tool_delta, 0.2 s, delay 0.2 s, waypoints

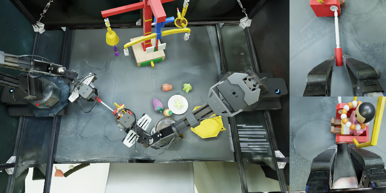R -85 797 113, -55 71 44, 63 0 78, 17. L -236 788 231, 48 83 -29, -60 6 -80, 13. Camera 828, 0 96 29, 100 0 0

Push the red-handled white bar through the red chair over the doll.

R500501501499501500499 L498491498495499506487
